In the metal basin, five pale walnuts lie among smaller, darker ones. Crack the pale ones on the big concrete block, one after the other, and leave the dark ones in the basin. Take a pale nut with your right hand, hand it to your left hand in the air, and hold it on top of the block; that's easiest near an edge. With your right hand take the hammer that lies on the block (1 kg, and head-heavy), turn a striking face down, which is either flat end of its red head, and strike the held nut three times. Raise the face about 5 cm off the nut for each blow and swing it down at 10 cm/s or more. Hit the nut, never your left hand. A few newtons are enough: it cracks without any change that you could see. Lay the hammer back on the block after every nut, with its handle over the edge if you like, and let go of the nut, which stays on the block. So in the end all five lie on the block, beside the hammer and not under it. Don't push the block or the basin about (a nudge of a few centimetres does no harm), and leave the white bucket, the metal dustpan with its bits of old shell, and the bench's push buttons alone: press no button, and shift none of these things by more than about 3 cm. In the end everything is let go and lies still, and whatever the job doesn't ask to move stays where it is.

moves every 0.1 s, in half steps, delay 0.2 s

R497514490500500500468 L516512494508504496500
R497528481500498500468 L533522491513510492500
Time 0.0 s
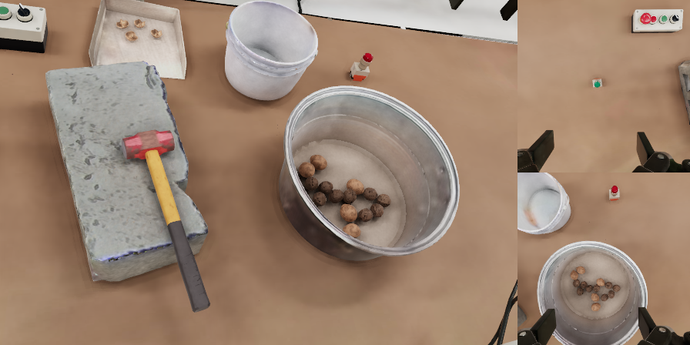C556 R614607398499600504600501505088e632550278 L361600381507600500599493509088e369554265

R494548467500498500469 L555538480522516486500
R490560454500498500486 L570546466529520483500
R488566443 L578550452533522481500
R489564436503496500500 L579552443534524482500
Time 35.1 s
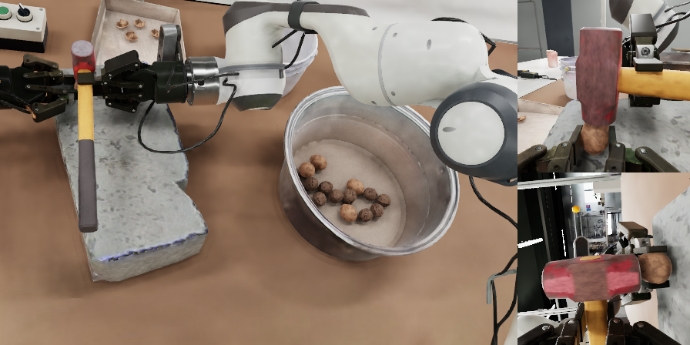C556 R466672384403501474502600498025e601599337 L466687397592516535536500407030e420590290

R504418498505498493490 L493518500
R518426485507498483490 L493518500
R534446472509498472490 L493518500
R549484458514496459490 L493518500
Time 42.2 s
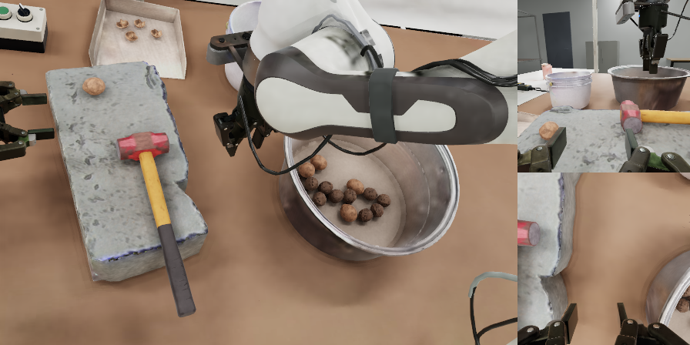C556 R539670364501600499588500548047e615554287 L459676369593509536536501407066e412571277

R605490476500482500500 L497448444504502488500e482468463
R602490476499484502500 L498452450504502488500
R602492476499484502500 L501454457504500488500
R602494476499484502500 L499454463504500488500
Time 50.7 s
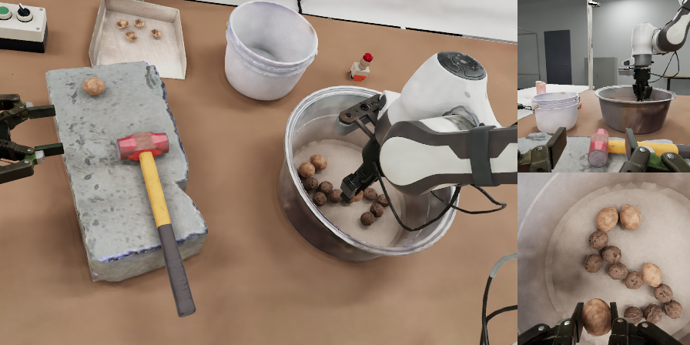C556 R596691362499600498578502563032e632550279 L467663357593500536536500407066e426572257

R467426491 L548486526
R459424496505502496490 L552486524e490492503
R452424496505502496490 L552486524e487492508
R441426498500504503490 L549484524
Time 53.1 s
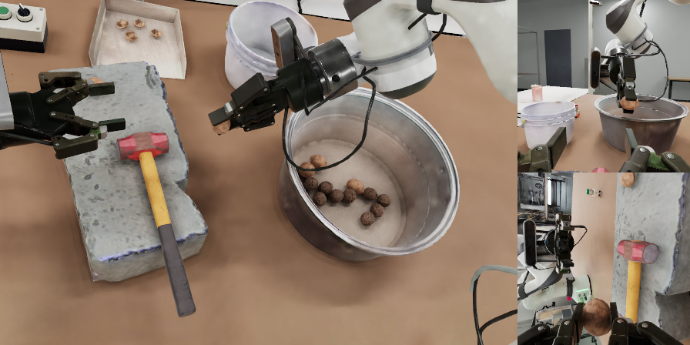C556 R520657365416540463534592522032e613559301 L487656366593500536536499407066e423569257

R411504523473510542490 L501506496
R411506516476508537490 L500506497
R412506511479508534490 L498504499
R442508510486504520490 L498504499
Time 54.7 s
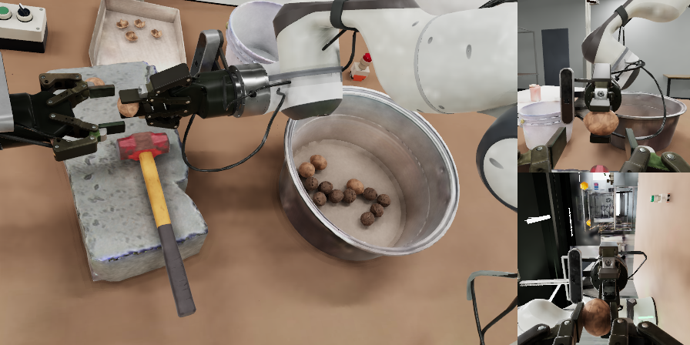C556 R485654363407498463497600501032e598574316 L487656365594500535535500406066e421568258

R484522506496504492490
R490522508496504492490
R493520510496504492490
R495520511496504492490
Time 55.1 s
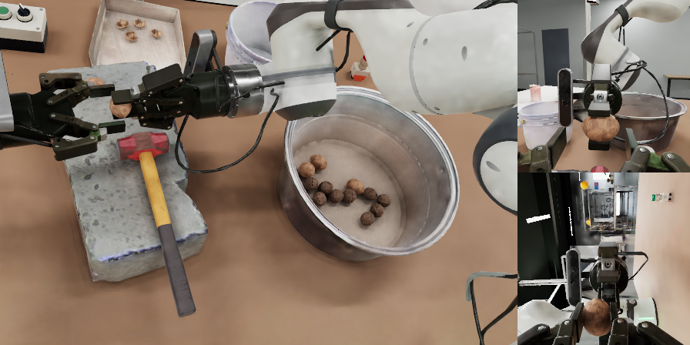C556 R483654362407498463497600501032e597575315 L487656365594500535535500406066e421568258

R495520511496504492490
R497516508496504495490
R497510505
R499504502
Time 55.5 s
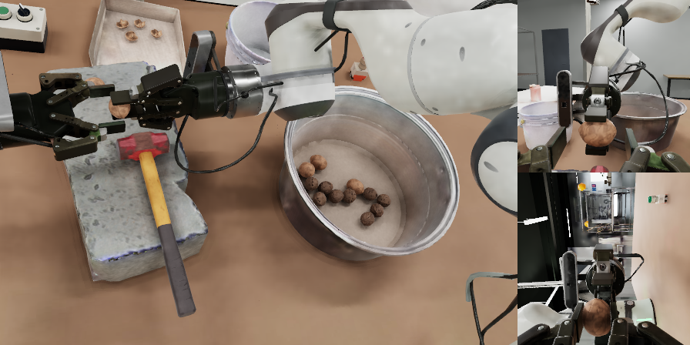C556 R482655363407499464499600501032e597575316 L487656365594500535535500406066e421568258

hold
hold
hold
L500502500500500500460
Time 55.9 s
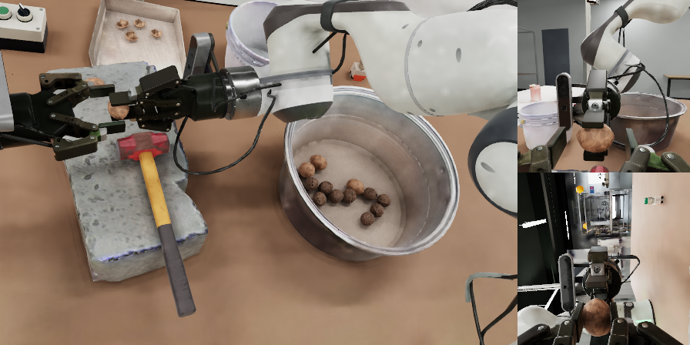C556 R482656364406500465500600500032e596575316 L487656365594500535535500406066e421568258

L500500500500500500460
L500500500500500500460
L500502500500500500460
L501500498500500500460
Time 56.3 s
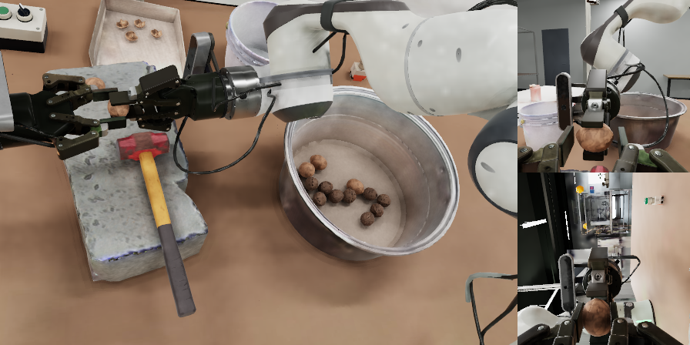C556 R482656364406500465500600500032e596575316 L487656365594500535535500406045e421568258

L501500498500500500460
R501498498500500500539 L501500498500500500460
R500498500500500500539
R500498500500500500539
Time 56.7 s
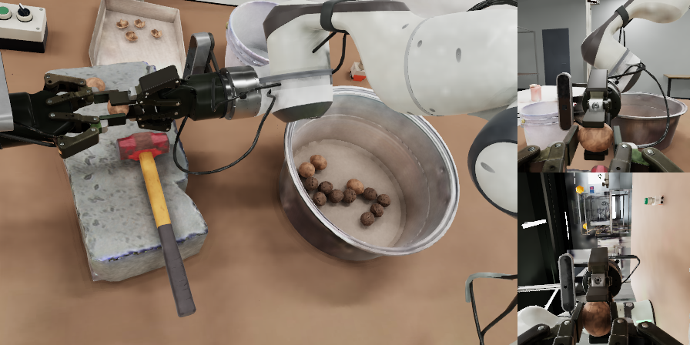C556 R482656364406500465500600500032e596575316 L487656365593501536536500407040e421568258

R500498500500500500529
R524502504500500500517
R548506512
R552512509506500485500 L476504496500500503490
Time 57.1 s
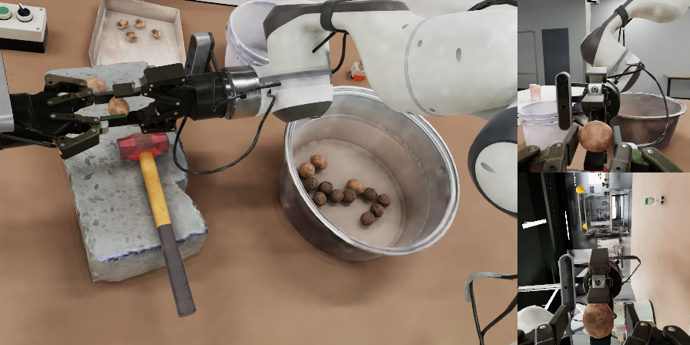C556 R482656364406500465500600500068e597575316 L487656365594501535535500406040e421568258

R553516501511498471500 L454506490498500506490
R545518485514496456500 L442524506497500508490
R537514475517496448500 L441536525496500509490
R531512466519496445500 L451548542496500509490
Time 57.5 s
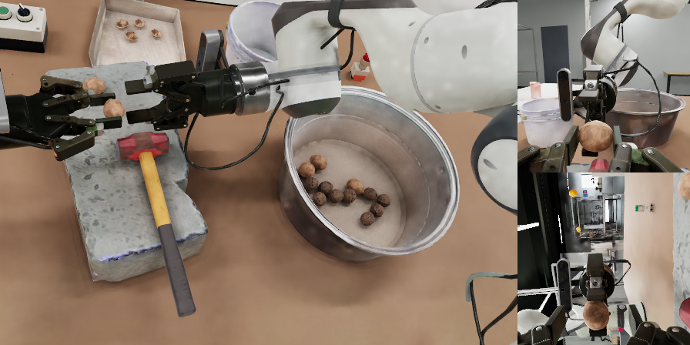C556 R486659368406507467507600502071e598574315 L484658365594503535535500406040e421568259

R529514462519496445500 L461558556496500509490
R531520463519496445500 L470572564495502511490
R535526468519496445500 L480582571494504513490
R537528472519496445500 L484586572492506511490
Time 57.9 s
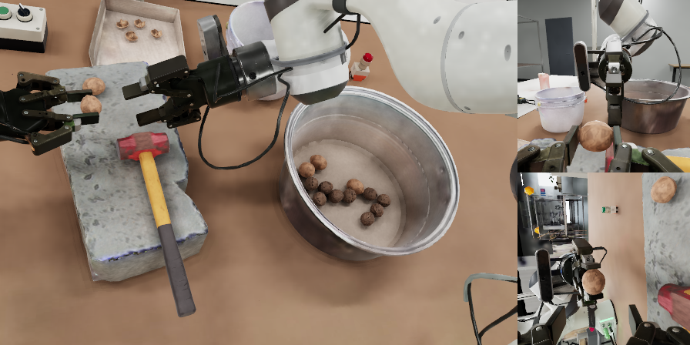C556 R488661367411534469533594510071e600568307 L475663369592508538538501408040e421569262

R536530476521496446500 L486586568490506510490
R535528478521496446500 L490582559490506510490
R535528478521498446500 L493576549489506509490
R534526480521498446500 L499566536491506506490e525560544
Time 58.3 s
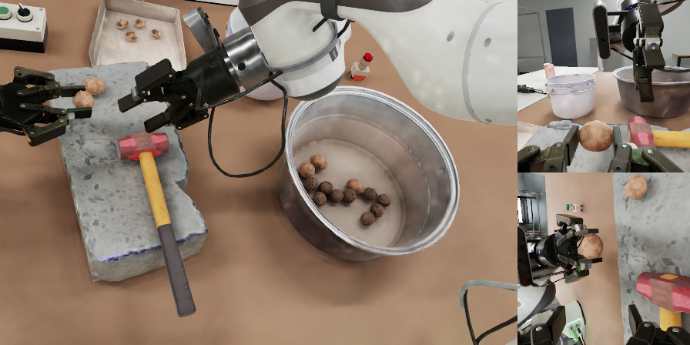C556 R490664364424560473557580518071e600564300 L471673378591513539539503408040e426577269

R533526484521498446500 L503560527492506501490e519554540
R532526486521496446500 L505552518493506500490
R530524492521496446500 L502546514494504498490
R527524497521496446500 L502540511494504498490
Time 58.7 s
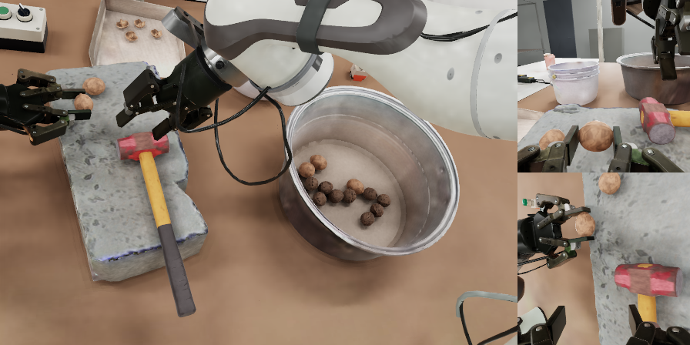C556 R492668362444580480576560525071e599562295 L470681383591517538538503407040e429583274

R524524500521498446500 L503538510494504498490
R520526502521498446500 L503534510
R521532505519496445500 L503534510
R520536509518496442500 L502534511
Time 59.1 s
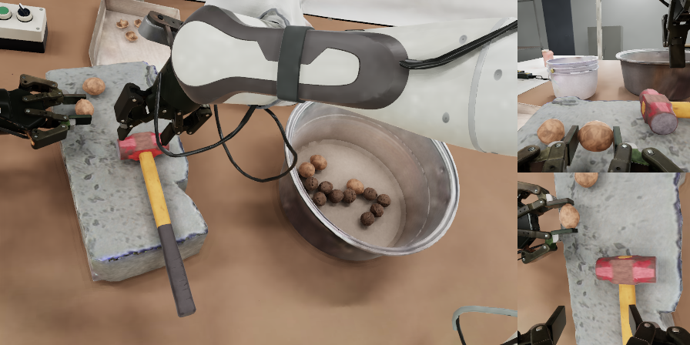C556 R495670359467594488589535529071e597562292 L470685383591518537537502407040e429586276

R520540514518498442500 L502536511
R517556517515498457500 L501530513
R516566519511496471500 L501524513
R522570518507496483500 L501520513
